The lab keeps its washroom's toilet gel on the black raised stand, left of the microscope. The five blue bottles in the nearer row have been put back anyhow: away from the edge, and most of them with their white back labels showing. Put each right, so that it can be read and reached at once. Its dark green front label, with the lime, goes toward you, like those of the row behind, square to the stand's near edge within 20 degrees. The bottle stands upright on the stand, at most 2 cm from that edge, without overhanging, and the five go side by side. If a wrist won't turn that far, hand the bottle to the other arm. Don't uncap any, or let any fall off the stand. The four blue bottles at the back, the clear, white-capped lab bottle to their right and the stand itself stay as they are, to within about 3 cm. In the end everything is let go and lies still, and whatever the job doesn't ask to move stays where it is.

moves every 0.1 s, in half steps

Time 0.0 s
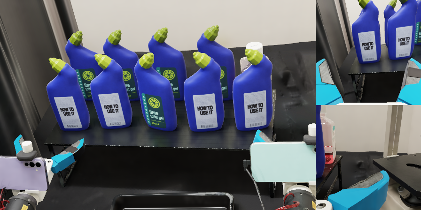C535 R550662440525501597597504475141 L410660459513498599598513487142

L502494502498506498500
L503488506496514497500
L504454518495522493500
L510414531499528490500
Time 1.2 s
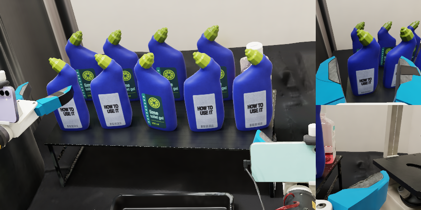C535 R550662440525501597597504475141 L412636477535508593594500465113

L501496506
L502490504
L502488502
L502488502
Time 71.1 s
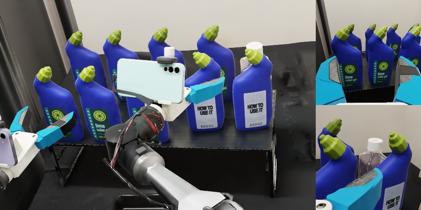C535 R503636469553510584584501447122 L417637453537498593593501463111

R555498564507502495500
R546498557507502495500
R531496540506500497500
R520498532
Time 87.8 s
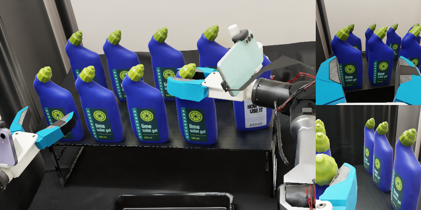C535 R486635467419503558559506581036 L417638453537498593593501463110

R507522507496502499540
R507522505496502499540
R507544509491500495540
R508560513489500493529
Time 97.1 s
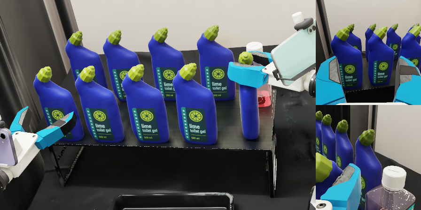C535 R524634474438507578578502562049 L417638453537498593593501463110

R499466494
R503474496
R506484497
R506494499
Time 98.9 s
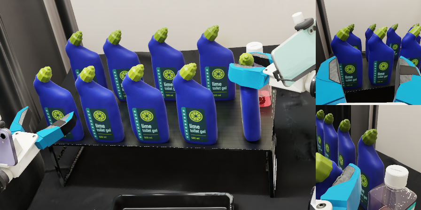C535 R524634472438508578578501562048 L417638453537498593593501463110

R502526504
R502522504498502500490
R502522504
R502522504
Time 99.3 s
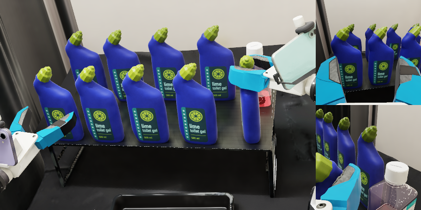C535 R524635472439508578579502562048 L417638453537498593593501463110

R501522504496500499490
R501522504496500499540
R501520504496500499540
R501522504496500497540
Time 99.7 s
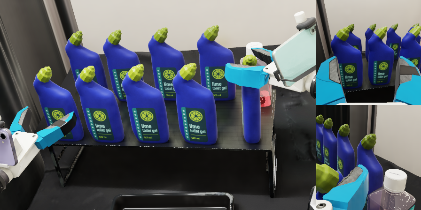C535 R524631472439505579579500561083 L417638453537498593593501463110

R503544508492500497536
R503558510490500497521
R503556510490500497508
R501550508490500497500
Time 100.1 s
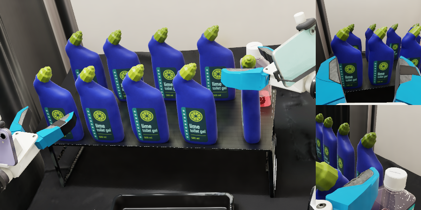C535 R525634472439507579579501561111 L417638453537498593593501463110

R501534504494500497500
R498516502
R505500505498514498500
R513494510496528497500
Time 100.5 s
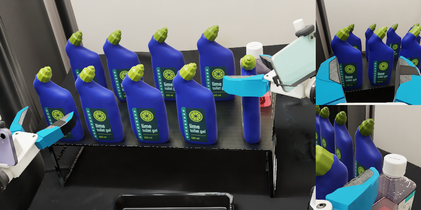C535 R526639473442511581581503558111 L417638453537498593593501463110

R520488512495550495500
R524478511495562493500
R527472507497568492500
R531468504498570496500
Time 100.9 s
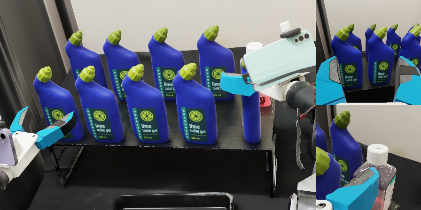C535 R528639475472518594596501529111 L417638453537498593593501463110

R536472497500572500500
R538474495500574502500
R535480489502572504500
R535482487504572501500
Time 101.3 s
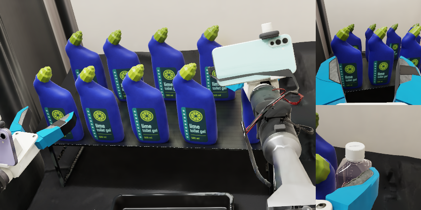C535 R532637475510518598599499490111 L417638453537498593593501463110

R532482484508572501500
R530484482512572498500
R528486484516570498500
R526486483518568496500
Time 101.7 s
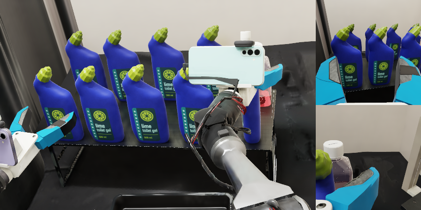C535 R534638473547514587588500453111 L417638453537498593593501463110

R509484493515552494500
R494482501513538494500
R492480503510520497500
R500482498506510499500
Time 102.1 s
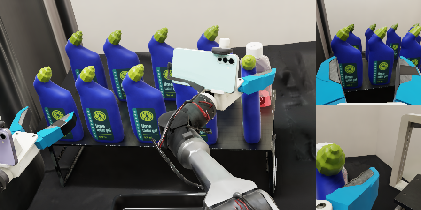C535 R533639474563509577578500437111 L417638453537498593593501463110

R503480496506504499500
R507478495506504499500
R506480497
R504480499
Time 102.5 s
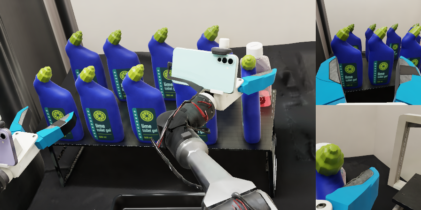C535 R533638474564508576577500436111 L417638453537498593593501463110

R502482500
R500486500
R500492500
hold
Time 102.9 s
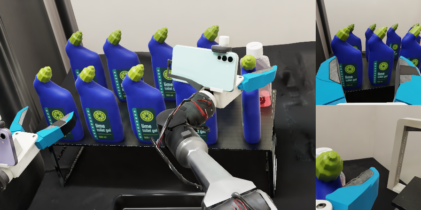C535 R534636474564507576576501436111 L417638453537498593593501463110

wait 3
R504500501
R508500503
R506500503500500500460
R506500503500500500460
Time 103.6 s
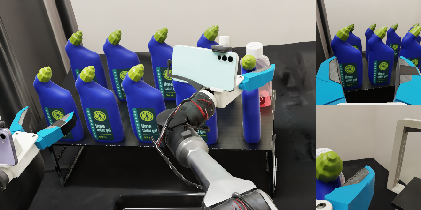C535 R534636474564507576576501435087 L417638453537498593593501463110

R506500503500500500460
R504502503500500500460
R504502503498500500460
R502502504498500500460
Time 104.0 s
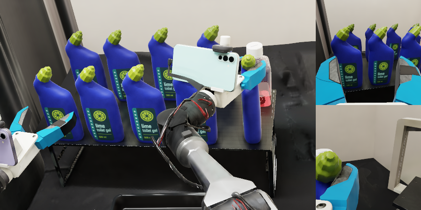C535 R534636474564507576576502435040 L417638453537498593593501463110

R504500499498500498460
R504500499498500498461
R504502499498500498461
R506486497500500498490
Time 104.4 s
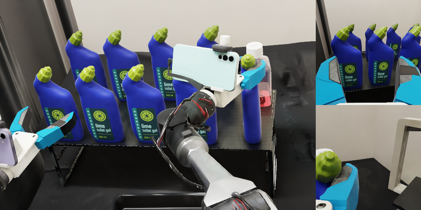C535 R534636474564507577577502436040 L417638453537498593593501463110

R507472495504500498490
R499460496502488498490
R490448497502476500490
R477440493500456500490
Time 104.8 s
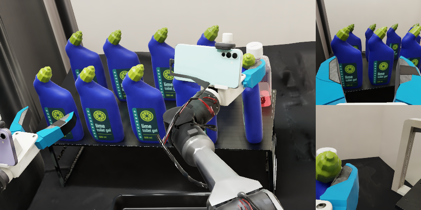C535 R533636475558509581582500442039 L417638453537498593593501463110

R460432489498438502490
R445432483500426502490
R435428478504422501490
R430426471508420503490
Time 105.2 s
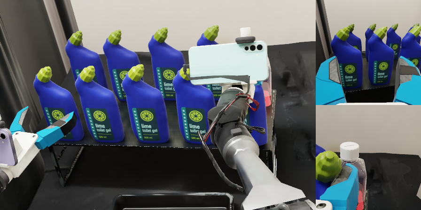C535 R528637474524517596597499476039 L417638453537498593593501463110

R427424463510420501490
R428426457512420500490
R431426450514422502490
R435428446517424504490
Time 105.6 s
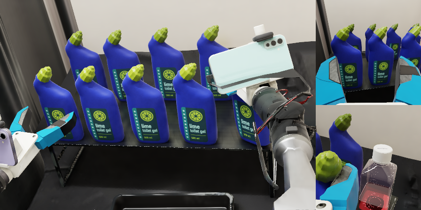C535 R521637470482519597598499519039 L417638453537498593593501463110

R437430446517424506490
R441432447519424508490
R444438445521422507490
R460440459519438510490
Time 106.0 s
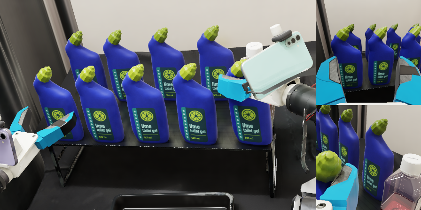C535 R517637465446515583584499555039 L417638453537498593593501463110

R477442475517454510490
R482444484513474510490
R482444486511486509490
R480444488509494509490
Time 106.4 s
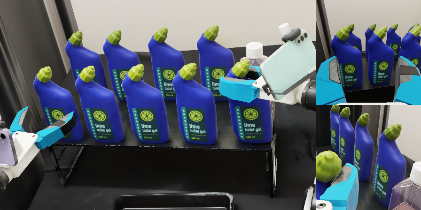C535 R517637464435512575575499566039 L417638453537498593593501463110

R481444490509496509490
R481444490509496509490
R481444490509496509490
R483446490507496509490
R485450492507498507490
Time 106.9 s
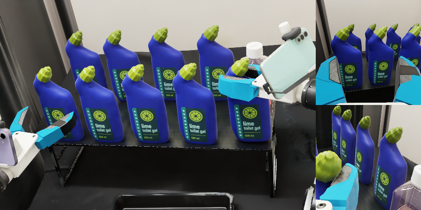C535 R516635463434510575575499566039 L417638453537498593593501463110

R491460493507498505490
R493472495504500503490
R496484497
R498492498
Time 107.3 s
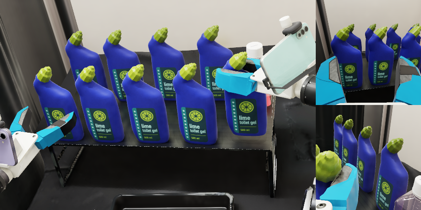C535 R515630463434507574575500567039 L417638453537498593593501463110

hold
R502504502
R504506503
R504506501
R506512501498502502490
R508518499497502504490
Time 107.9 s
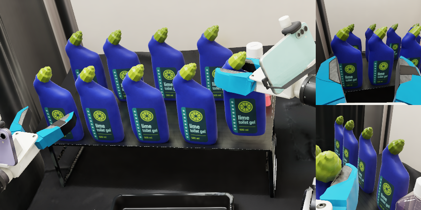C535 R514630462433507574574500567039 L417638453537498593593501463110

R508518499497502506490
R506514499
R506514499
R506514499
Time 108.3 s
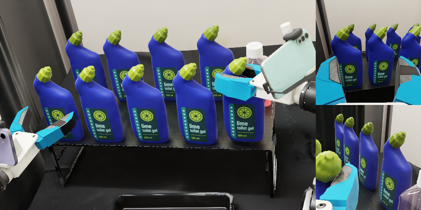C535 R514633462433506574575503567039 L417638453537498593593501463110

R506514499
R506516499
R508520501498500500490
R506522501
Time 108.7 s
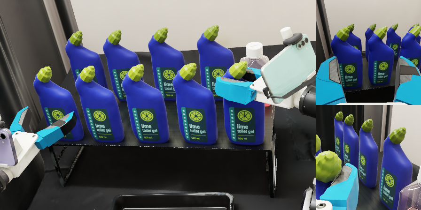C535 R514636462434506575575503566039 L417638453537498593593501463110

R508522501
R508526501496500499490
R508522501
R506520501
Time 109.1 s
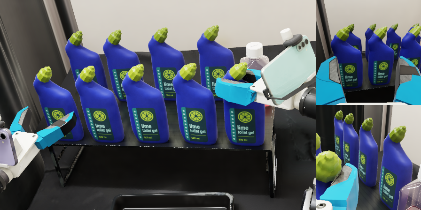C535 R514636462434506575575503566039 L417638453537498593593501463110

R506520501496500501540
R506520501496500501540
R506520501496500501540
R506538503494500497540
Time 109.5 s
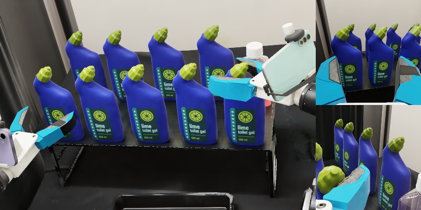C535 R514631462434503575575503566087 L417638453537498593593501463110

R507552505491498495526
R507550505491498495512
R504544503492498497500
R502528502
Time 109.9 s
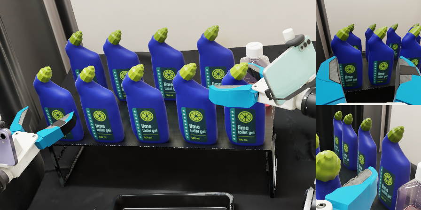C535 R516637462434506575575503566106 L417638453537498593593501463110

R498512500
R498504498
R513500488498504500500
R529500478498508500500
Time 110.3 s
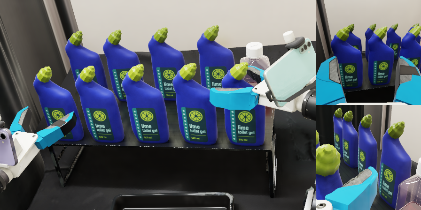C535 R516639461434507575575505566106 L417638453537498593593501463110

R553494459498516498500
R568486445499520496500
R571484424499524496500
R569488410499526496500
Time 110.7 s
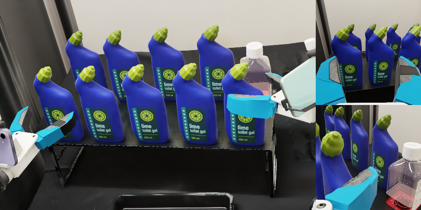C535 R527639451443510581582505557106 L417638453537498593593501463110

R537498415499520496500
R508502424499512496500
R492500457500506498500
R491494479
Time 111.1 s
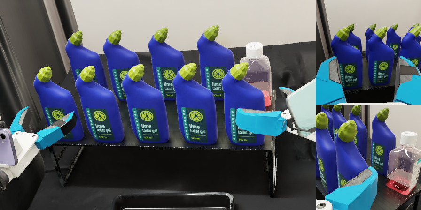C535 R529640440448512585586505551106 L417638453537498593593501463110

R497490494
R502490498
R502490498
R502490500
R502492500
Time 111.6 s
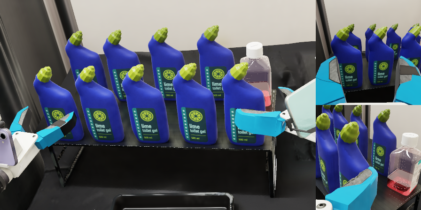C535 R529639440448512585586504551106 L417638453537498593593501463110

R502496500
hold
hold
R502498502
hold
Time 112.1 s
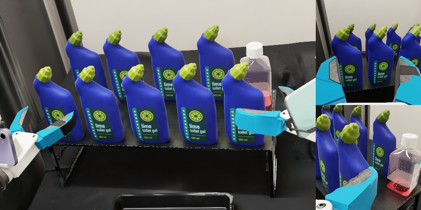C535 R529639440449512585586504551106 L417638453537498593593501463110

hold
hold
hold
hold
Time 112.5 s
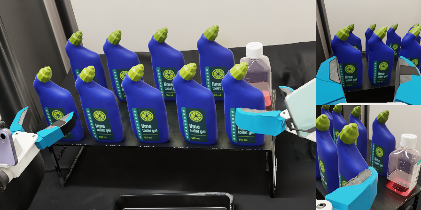C535 R529639440449512585586504551106 L417638453537498593593501463110

hold
hold
hold
hold
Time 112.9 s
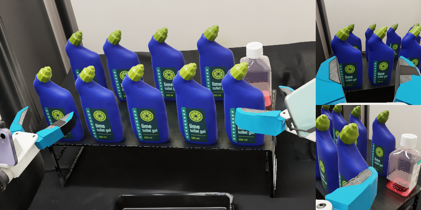C535 R529639440449512585586504551106 L417638453537498593593501463110

hold
hold
hold
hold
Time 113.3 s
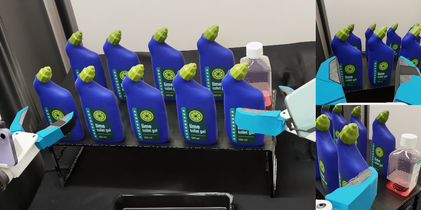C535 R529639440449512585586504551106 L417638453537498593593501463110

done
